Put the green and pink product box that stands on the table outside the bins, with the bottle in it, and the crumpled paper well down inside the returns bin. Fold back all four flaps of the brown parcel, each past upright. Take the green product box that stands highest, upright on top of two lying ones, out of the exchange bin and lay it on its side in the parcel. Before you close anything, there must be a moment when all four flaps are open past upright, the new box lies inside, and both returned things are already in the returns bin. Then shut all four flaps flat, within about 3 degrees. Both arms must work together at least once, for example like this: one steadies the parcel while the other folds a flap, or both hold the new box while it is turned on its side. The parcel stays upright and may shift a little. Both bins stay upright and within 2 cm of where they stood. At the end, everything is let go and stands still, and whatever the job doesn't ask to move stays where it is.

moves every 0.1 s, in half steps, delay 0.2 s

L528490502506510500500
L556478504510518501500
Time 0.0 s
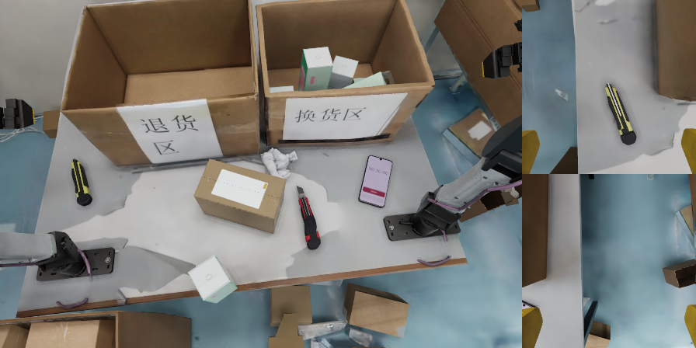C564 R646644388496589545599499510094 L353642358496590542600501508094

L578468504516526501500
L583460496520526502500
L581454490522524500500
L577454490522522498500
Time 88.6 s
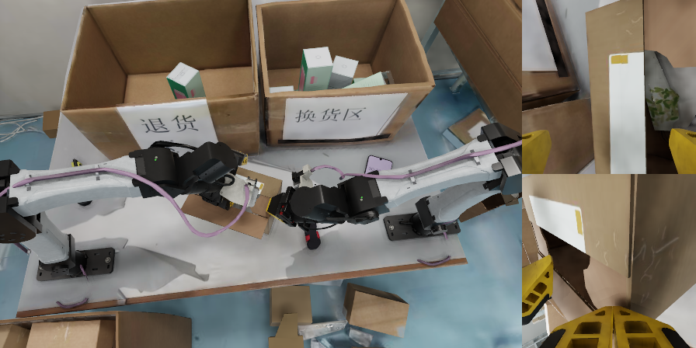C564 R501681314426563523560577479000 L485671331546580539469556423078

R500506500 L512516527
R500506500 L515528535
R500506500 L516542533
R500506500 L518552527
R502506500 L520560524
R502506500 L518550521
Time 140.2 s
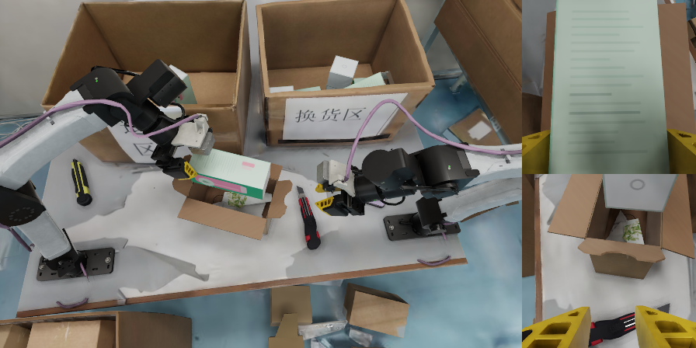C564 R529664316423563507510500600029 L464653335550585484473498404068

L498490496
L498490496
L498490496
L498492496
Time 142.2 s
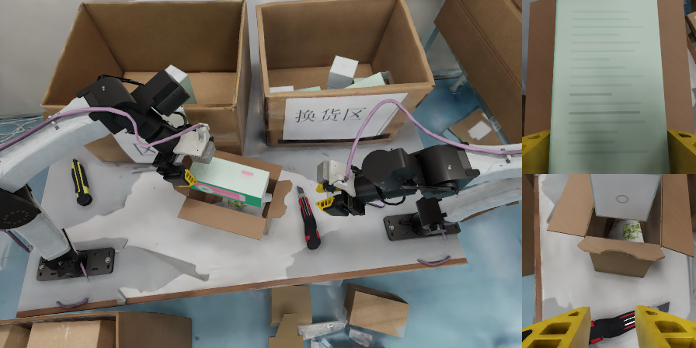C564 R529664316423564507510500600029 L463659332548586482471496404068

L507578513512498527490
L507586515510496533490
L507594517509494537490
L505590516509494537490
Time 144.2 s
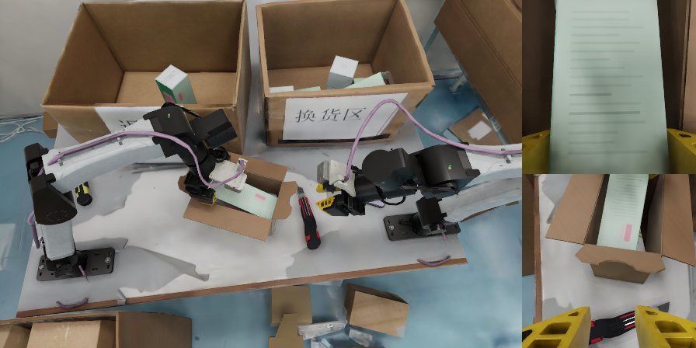C564 R529664316423564507510500600029 L471679330520598493468499405068

L483534511503494518490
L485534511503494516490
L485534511503494516490
L485534511503494516490
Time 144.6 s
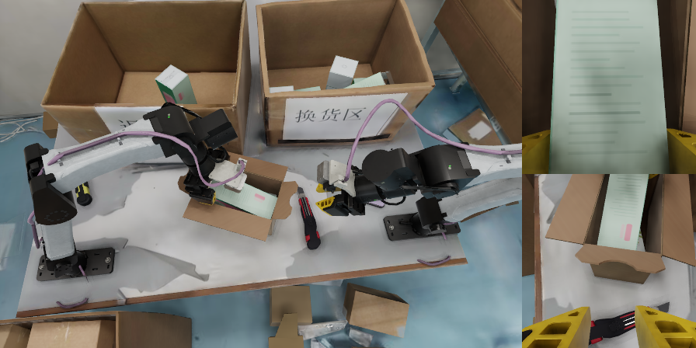C564 R529664316423564507510500600029 L471679330519598493469499405068

L485534511503494516490
L485534511503494516490
L485534511503494516490
L487532511503496514490
L487522507503496512490
L492512503501498508490
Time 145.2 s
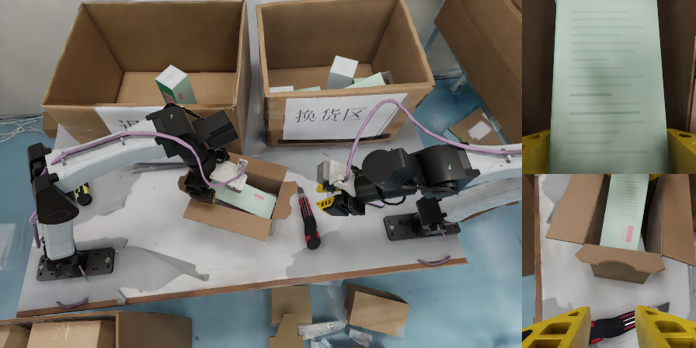C564 R529664316423564507510500600029 L471681331516598494470499405068

L492506501
L494506500
L494506500
L494506500
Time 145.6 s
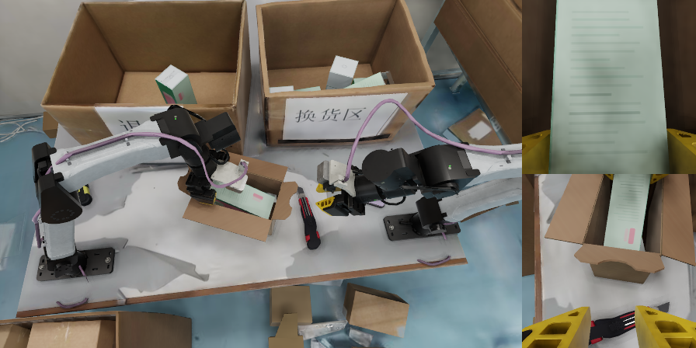C564 R529664316423564507510500600029 L470682332514599495471499404068

L494504500
L494504500
L494504500
L494506500
L494504500
L494504500
L496504500
L496504500
L496504500
L500504500
L504504498500502502490
L510504497
L510502497
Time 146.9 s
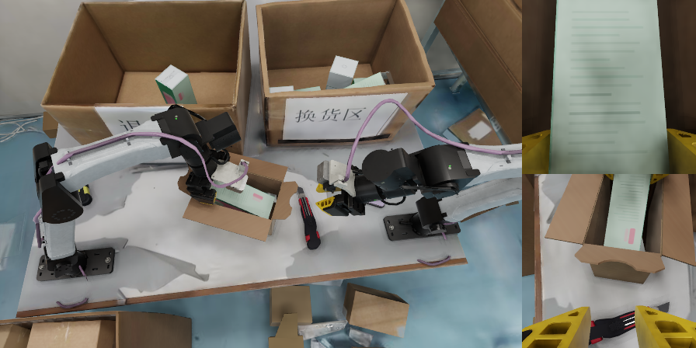C564 R529664316423564507510500600029 L470682332513599495471499404068

L510506497
L508510497
L504512496
L504516498502502502490
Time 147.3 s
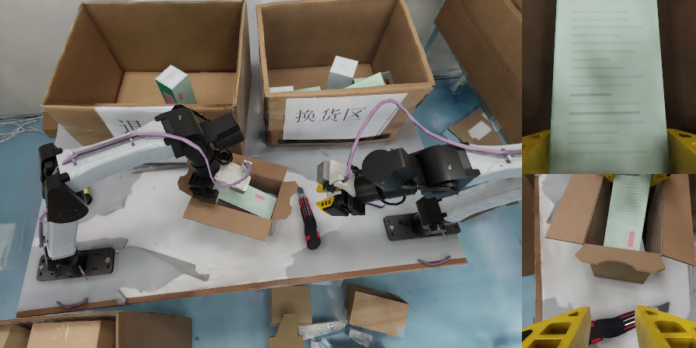C564 R529664316423564507510500600029 L472682331513599494470498405068

L504516498
L504516498
L504516498
L504516498
L504516498
L504516498
L504514498
L502514498
L502514498
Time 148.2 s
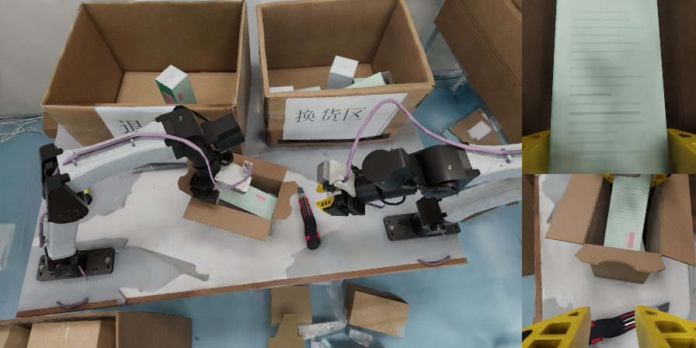C564 R529664316423564507510500600029 L472683331513599495470499405068

L502514498
L500514498
L500514498
L500514498
L500514498498500504514
L500514498498500504509
L500514498498500504507
L496520498496500506500
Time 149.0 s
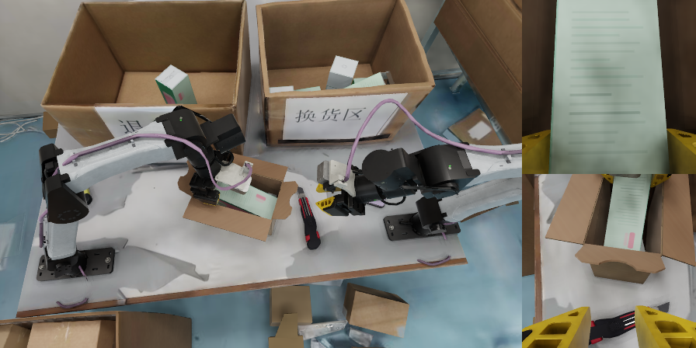C564 R529664316423564507510500600029 L472682331513599496470500405072

L496520498496500506500
L496520498496500506500
L496520498496500506500
L496520498496500506500
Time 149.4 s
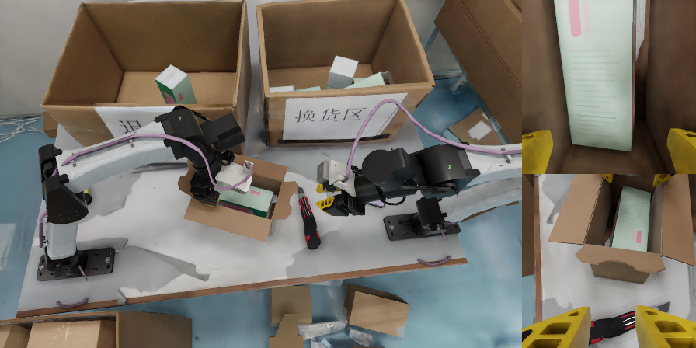C564 R529664316423564507510500600029 L473682331514599497470501405076

L496492498494500498500
L498466496491500489500
L494434498490498479500
L492402497486498469500
L480372498485494457505
L467344506488492447505
L458334505490490441506
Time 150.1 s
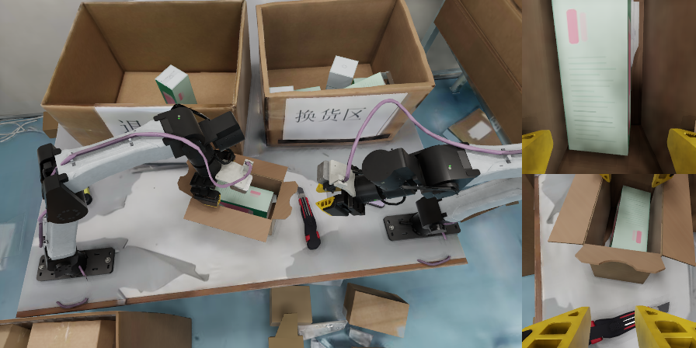C564 R529664316423564507510500600029 L473680331518598492470498405077

L454344502488490441500
L456362499488492443506
L460370499486492443500
L458370503488492443506
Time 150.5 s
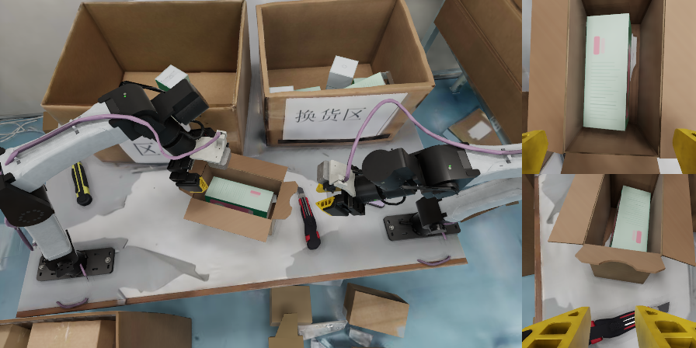C564 R529664316423564507510500600029 L468660334543590490477500403084

L457364507488490441500
L454374523492490445505
L451388534494492451500
L453406539495494460500
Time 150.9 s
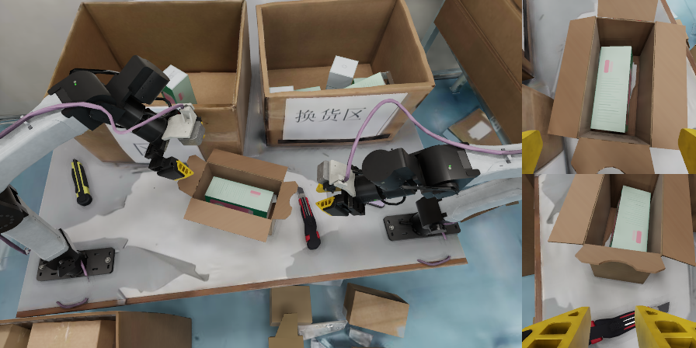C564 R529664316423564507510500600029 L461647337563577489484499401091

L454428547496494470500
L456438553500496476500
L460444555504498478500
L469458538503502484500
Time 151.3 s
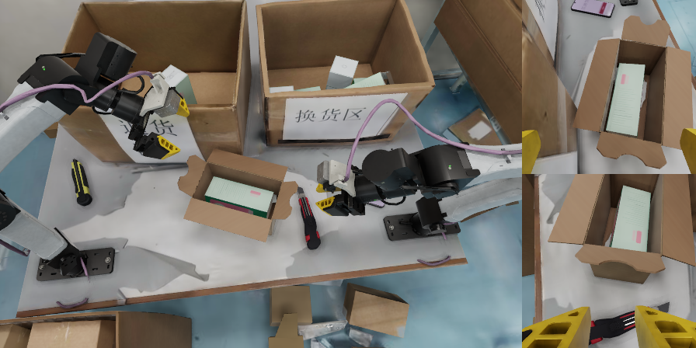C564 R529664316423564507510500600029 L455639347575566492492497400093

L472470526501502490500
L475468518501504490500
L472464520503502490500
L473466518503502490500
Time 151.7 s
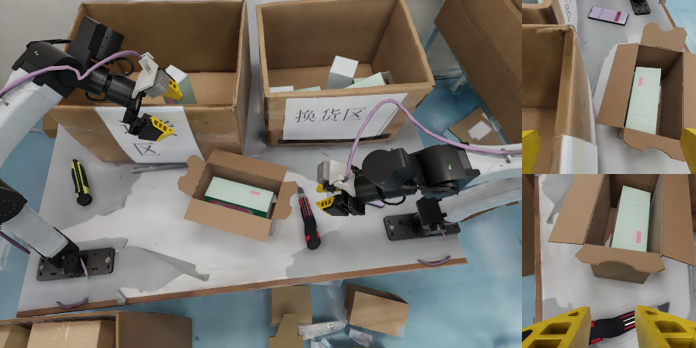C564 R529664316423564507510500600029 L451637356578563494495498400093

L475468510503502492500
L479468506501502492500
L480468504501502492500
L480470504501502492500
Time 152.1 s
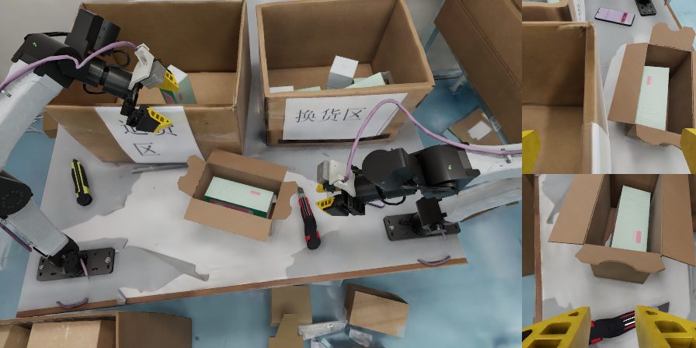C564 R529664316423564507510500600029 L449637362578562496496498400093

L478470504503500492500
L480470502503500492500
L482468497503502492500
L484468495503502492500
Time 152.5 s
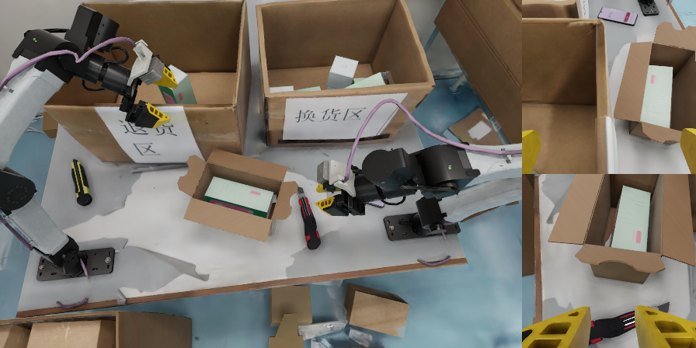C564 R529664316423564507510500600029 L448637364579562496497498400093

L487468491503502492500
L487468489503502492500
L487468489501502492500
L487468489501502492500
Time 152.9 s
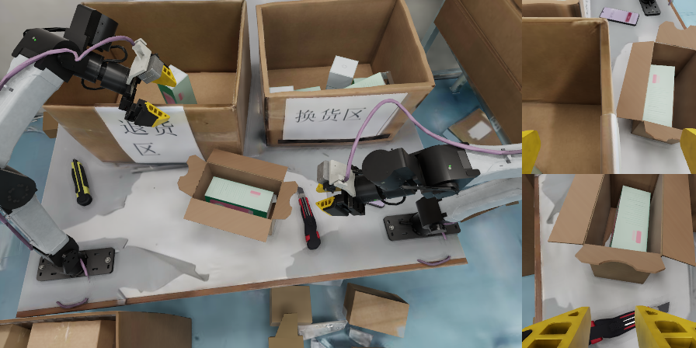C564 R529664316423564507510500600029 L448637365579561496497498400093

L487468489503502492500
L487468491503502492500
L487468491503502492500
L487468491503502492500
L487468491502502494500
L487468491502502494500
L489472491502502494500
L491482491
L491484491
L491484491
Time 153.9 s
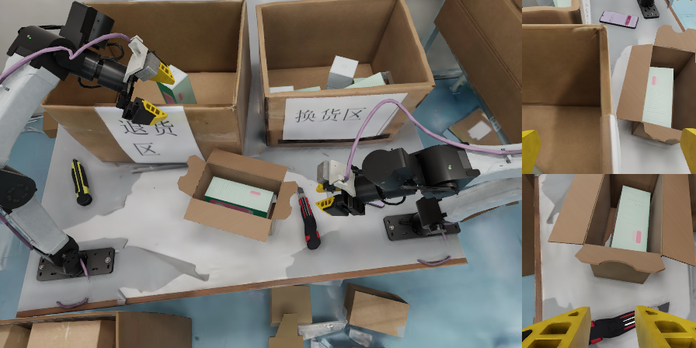C564 R529664316423564507510500600029 L447635365580560496496499400093

L490484493
L491484491
L490484493
L490484493
L490484493
L490484493
L492484493
L492484493
L497486492
L496488494
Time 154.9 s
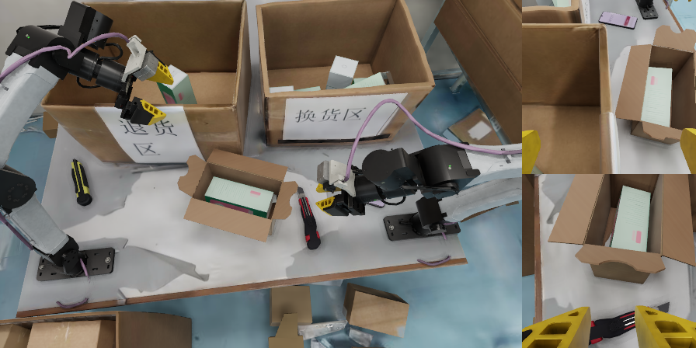C564 R529664316423564507510500600029 L446634365580560496496498400093

L496488494
L496488494
L496488494
L496488494
L496488494
L496488494
L496488496
L496490496
L498490496
L498490496
L498508500501500508495
L498528504503500516495
L499544508502498522490
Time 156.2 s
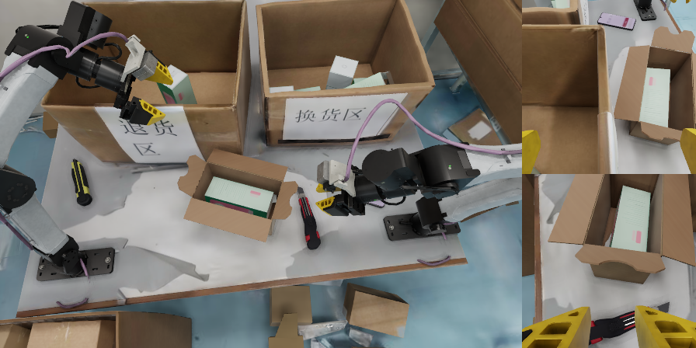C564 R529664316423564507510500600029 L446634364580560495495498400092

L501564514502498530490
L501568514502498532490
L501566510502498530490
L498546506502498522490
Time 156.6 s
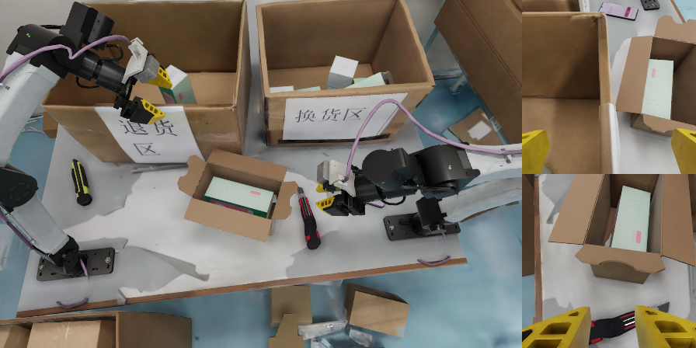C564 R529664316423564507510500600029 L446637365576565496496498400080

L496530506503498516490
L498526504501498512490
L498524504499498510490
L500522504499498510490
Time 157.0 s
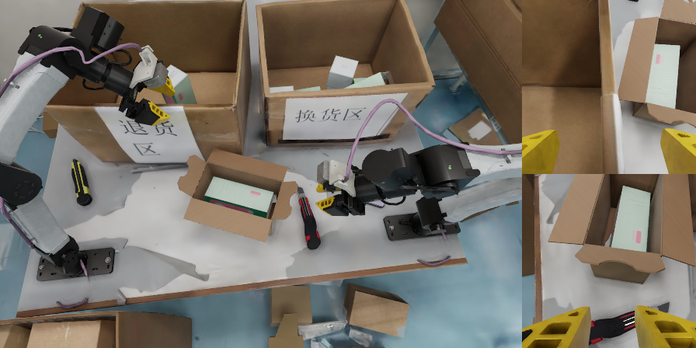C564 R529664316423564507510500600029 L446642365571570496496499400065

L500522502499500510490
L500522502499500508490
L502520502499500508490
L502520504499498508490
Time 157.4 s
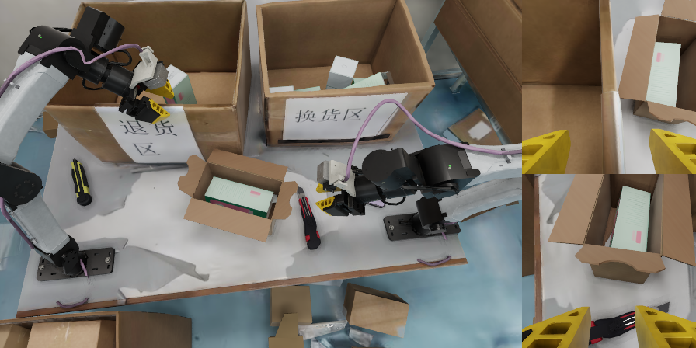C564 R529664316423564507510500600029 L446642365571571497496499400051

L502520504499498508490
L502520504499498508490
L502520504499498508490
L502520504499498508490
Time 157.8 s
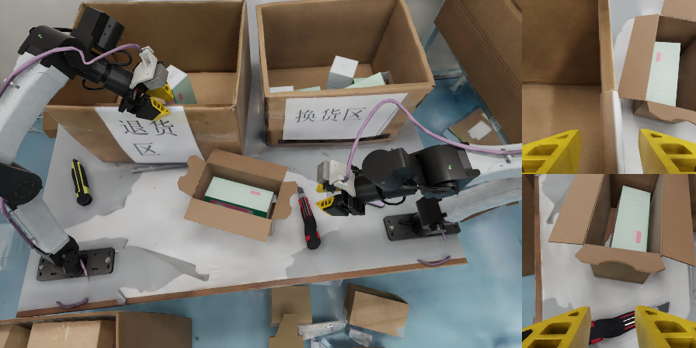C564 R529664316423564507510500600029 L445642365571571496496499400036

L502518504499498508490
L502516504498500506490
L500512502498500504490
L500508502498500502490
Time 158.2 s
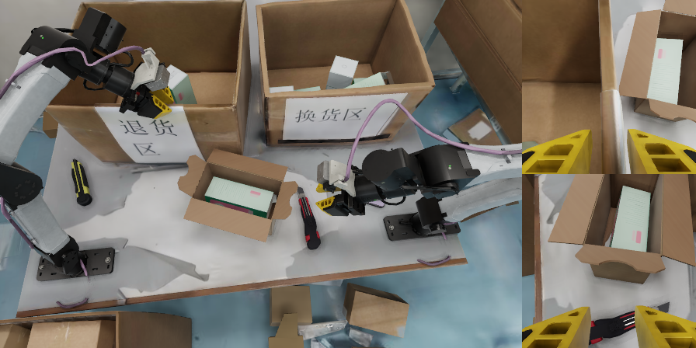C564 R529664316423564507510500600029 L446643365569572497496500400021

L500504504500498500492
L500502506502498500493
L500502506502500500495
L500502506504500500495
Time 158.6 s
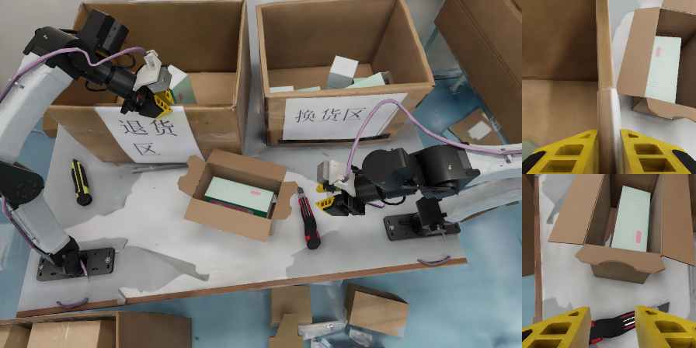C564 R529664316423564507510500600029 L446644365568573496496498400013

L507502509504500500505
L517502511504498500500
L525502514504496500500
L533502517504494500500
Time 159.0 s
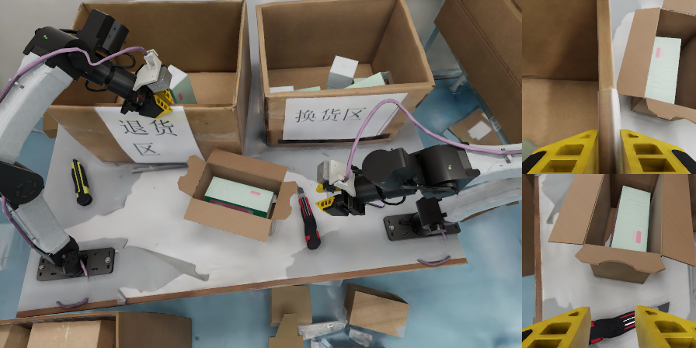C564 R529664316423564507510500600029 L446644365568573496497497400013

L541502519506494498500
L545502521508496499500
L546502524508496499500
L546502526508496497500
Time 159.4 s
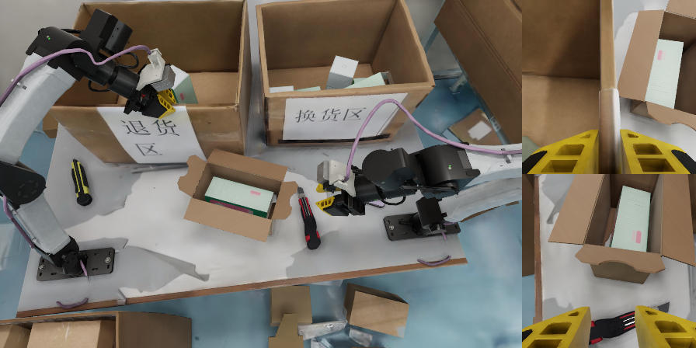C564 R529664316423564507510500600029 L448644365567574497501495400012

L544502527510496497500
L542502527510496497500
L540502527510496497500
L540502527512496497500
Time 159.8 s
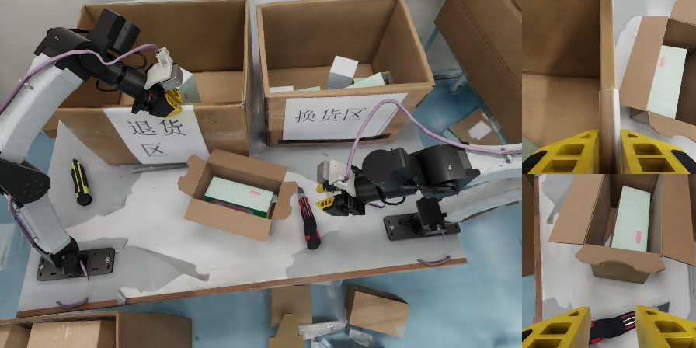C564 R529664316423564507510500600029 L452644366567574498503494400012

L540502529512496497500
L540502529512496497500
L536502529512498497500
L528502526512500497500
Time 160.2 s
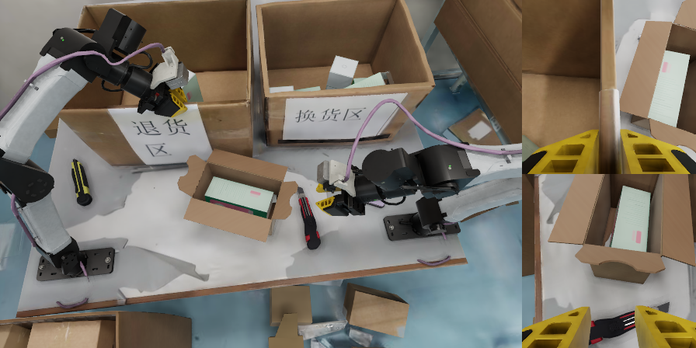C564 R529664316423564507510500600029 L454644366567575499506494400012

L524502526512500497500
L522502526512502497500
L522502524512502497500
L522502524512502497500
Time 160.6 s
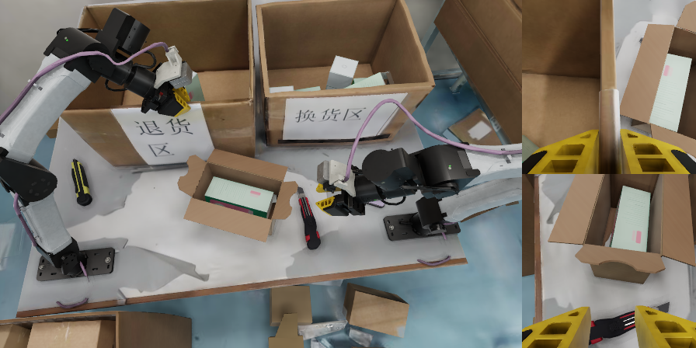C564 R529664316423564507510500600029 L456644367567575499507493400012

L520502524512502497500
L520502524512502497500
L520502524512502497500
L518502523512502497500
L518502523512502497500
L516502521512502497500
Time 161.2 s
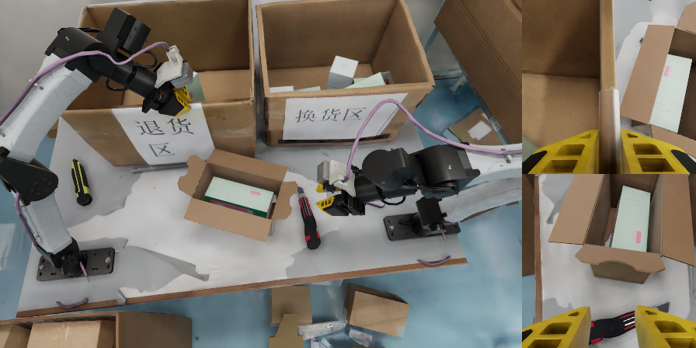C564 R529664316423564507510500600029 L456644367567575499507493400012

L516502521512502497500
L516502521512502497500
L516502521512502497500
L516502521512502497500
L516502521512502497500
L516502521512502497500
L514502521512502497500
L513502519510502497500
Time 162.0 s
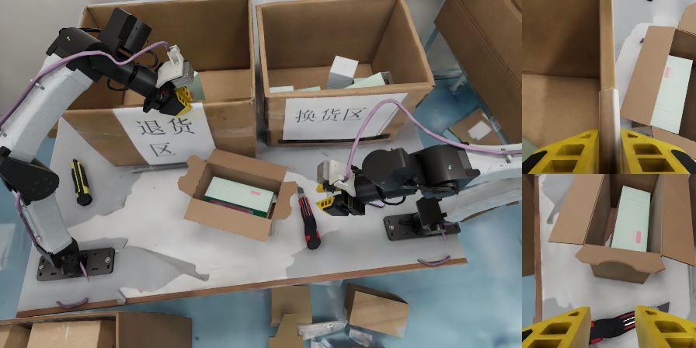C564 R529664316423564507510500600029 L457644367567574500507493400012

L511502517510502497500
L507502515510502499500
L505502514508502499500
L505502514508502499500
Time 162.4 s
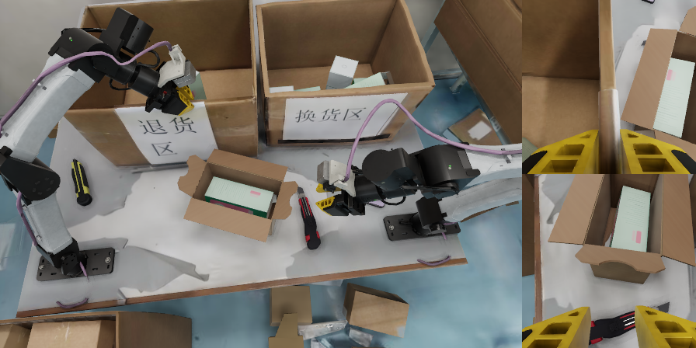C564 R529664316423564507510500600029 L458644368568574500507494400012

L505502514508502499500
L505502514508502499500
L505502514508502499500
L505502514508502499500
L505502512508502499500
L503502512508502499500
L501502510506500500500
L499502508
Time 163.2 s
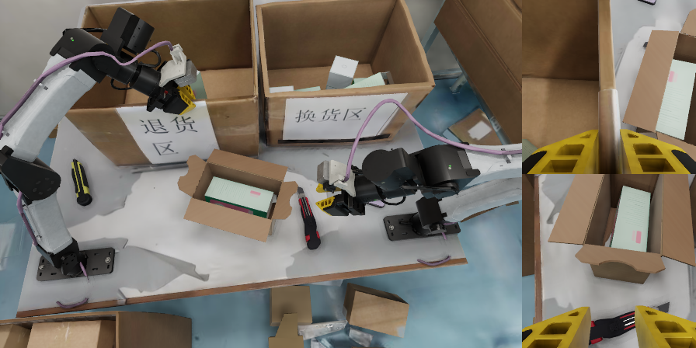C564 R529664316423564507510500600029 L459644368568573501506495400013

L498502506
L498502506
L498502506
L498502506
L498502506
L498502506
L498502506
L498502506
L496502504504500500540
L496502504504500500540
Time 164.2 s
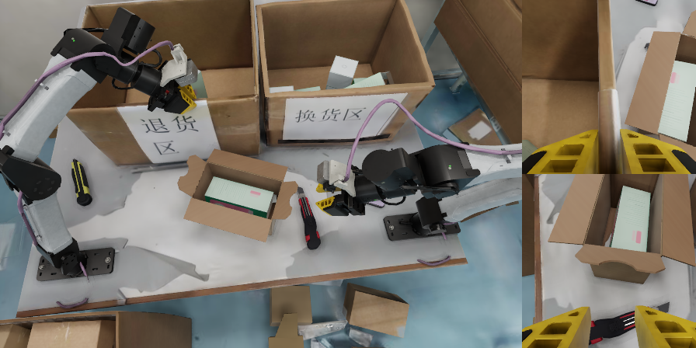C564 R529664316423564507510500600029 L459644369568573501506496400013

L492500493494498502536
L484494473484498501514
L481488464480496500507
L479484460476496500500
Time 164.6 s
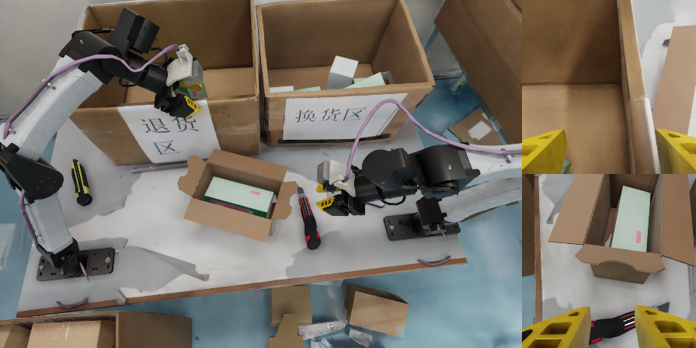C564 R529664316423564507510500600029 L461646374568573509504508400060

L479486458476496500500
L479484458474496500500
L473454454475496488500
L467424453476496474500
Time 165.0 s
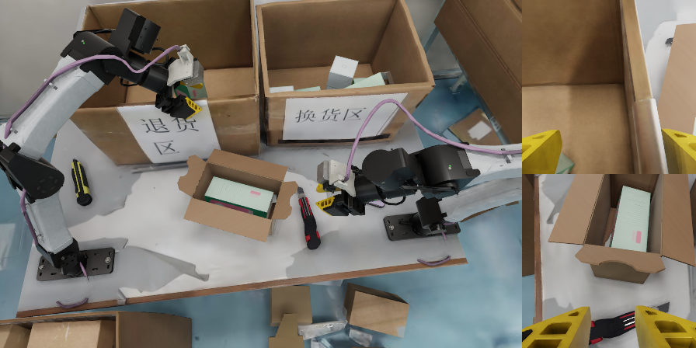C564 R529664316423564507510500600029 L461647374568573509503510401064

L472426450476496474500
L457414427476498470495
L449402404478498468495
L451406404478500472500
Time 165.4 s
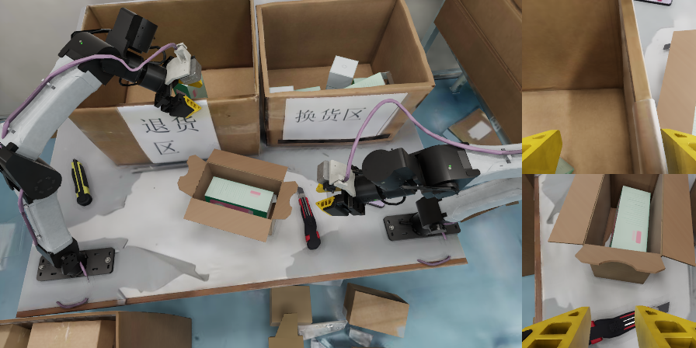C564 R529664316423564507510500600029 L461645375572569509503509400063

L456420388478502478488
L457446380475504486492
L450478364468504494493
L457476380470504494500
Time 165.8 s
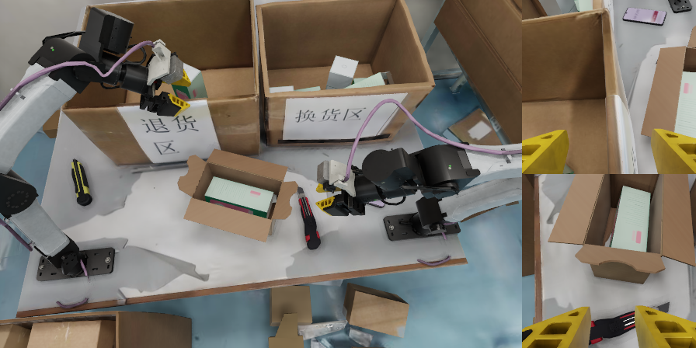C564 R529664316423564507510500600029 L456637368578562511504513401052

L459480381472506494492
L457492380472506496486
L450510370472506498489
L456498388472504498495
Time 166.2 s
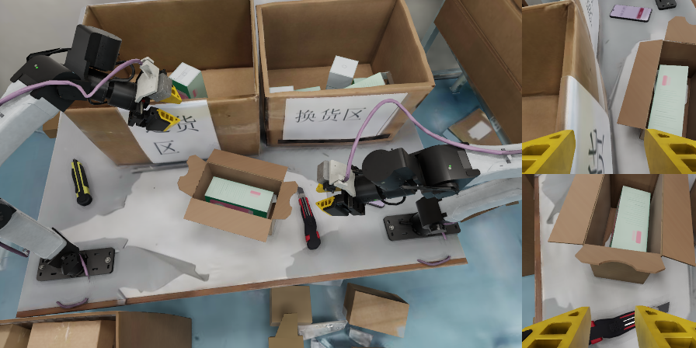C564 R529664316423564507510500600029 L452639357577563508502511401042

L459510409476502496486
L459528427476502498492
L455558426474502502492
L463538435476502500500
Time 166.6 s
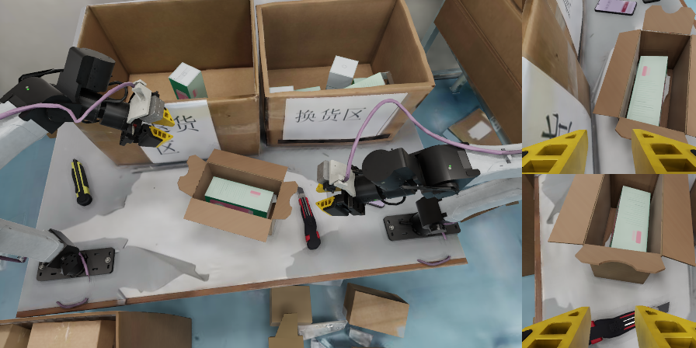C564 R529664316423564507510500600029 L448644348577564506499510401026

R493522515500502498492 L465532439478502498492
R486544529500504496492 L464532441482502497488
R481566539499506492485 L459550439480502498490
R484564531499502490486 L462536445478502496500
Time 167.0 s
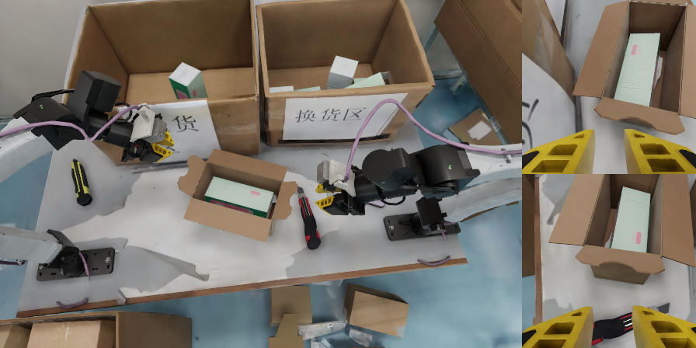C564 R529664316423563508510500599023 L445656344574567502496508400016

R481558517498498494489 L470534452480500496492
R477548506500496500493 L476536452480500494495
R475550506 L478542446480500496500
R469548508 L492540447478500496500
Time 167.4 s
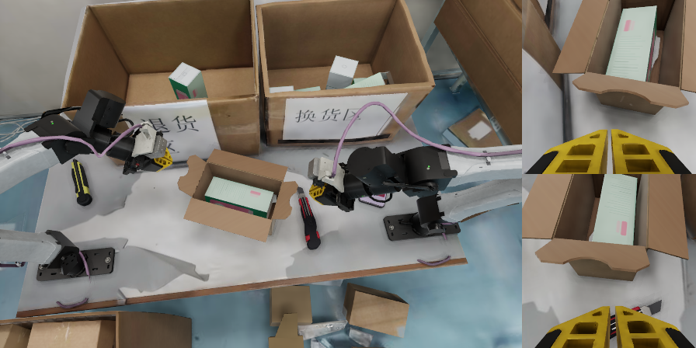C564 R527672322426566511515500599002 L442668341573569501494508400001

R461540511 L508534452480498494500
R455522511 L521512455481498492500
R455508511 L532498454478496494500
R459488509 L533476458476492496500
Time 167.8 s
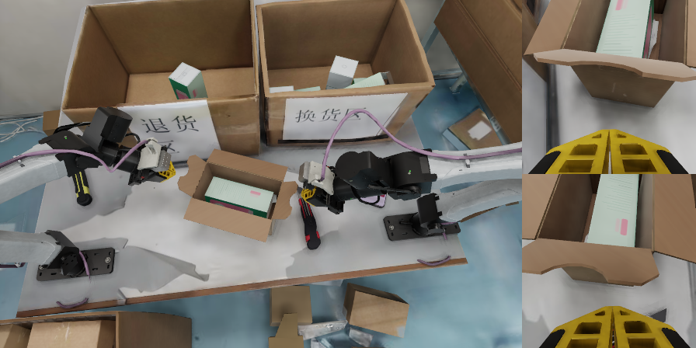C564 R522679323426567511515499599000 L442678338573569500492509401000

R459464509 L527470460474492500500
R457458511 L521460461472490502500
R459466511 L519450465472490500500
R461486511498496496500 L523450464472490500500
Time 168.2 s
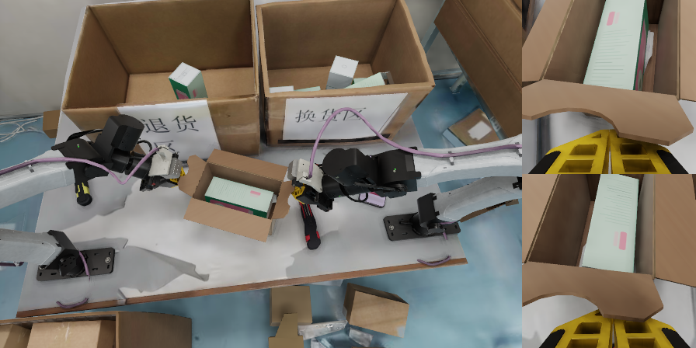C564 R516677325426566511515499599000 L449678335574567500490511401000

R461498511499496492500 L525458460472490502500
R459508513499496492500 L529474456472492504500
R457516513498496494500 L531482456472492504500
R461526511498496494500 L527496462472490504500
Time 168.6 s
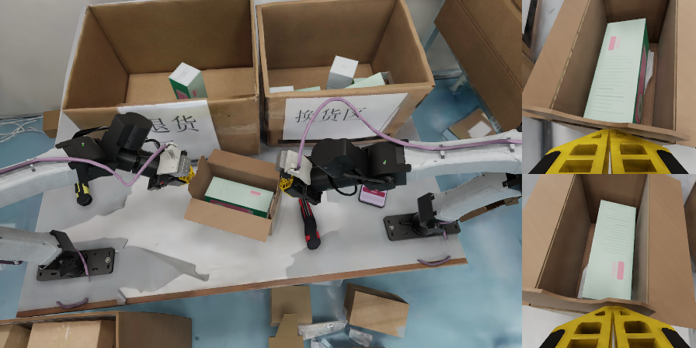C564 R509672327424564511515500599000 L456673334575566501491512401000

R463532511 L525502466474490504500
R465532509 L516508469474490502500
R469530508 L510512471476490502500
R476528504 L500516474476492502500
